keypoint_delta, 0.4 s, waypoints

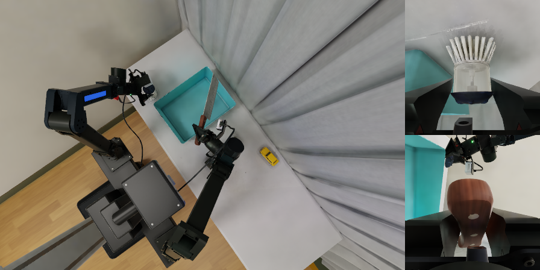R -28 745 98, -69 21 69, -25 -97 4, 21. L -273 931 315, 55 80 25, -39 -2 92, 56. Camera 1003, 0 100 9, 100 0 0

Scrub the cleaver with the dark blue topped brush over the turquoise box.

R500500500497489500503511499 L500504498517500463485499537
